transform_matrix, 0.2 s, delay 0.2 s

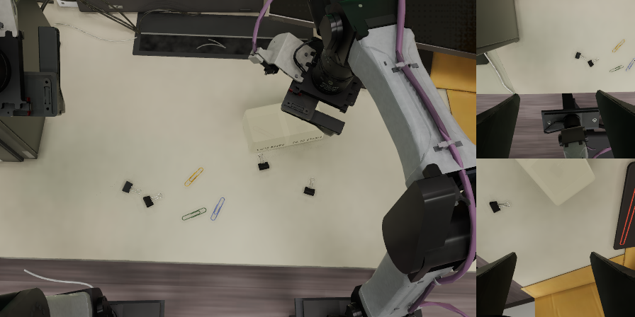R 344 -178 159, 12 3 -99, 90 -42 9, 87. L 275 270 312, 48 -1 -87, -2 -100 0, 87. Camera 2 11 818, 35 -3 -93, -2 -100 3
right matrix: 0.415 0.902 0.118 0.344 0.906 -0.421 0.033 -0.178 0.079 0.094 -0.992 0.159; gripper: 0.087
left matrix: 0.874 -0.025 0.485 0.275 -0.023 -1.000 -0.010 0.270 0.485 -0.002 -0.875 0.312; gripper: 0.087

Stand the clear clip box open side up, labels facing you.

right matrix: -0.145 0.989 0.016 0.384 0.985 0.146 -0.090 -0.140 -0.091 0.003 -0.996 0.091
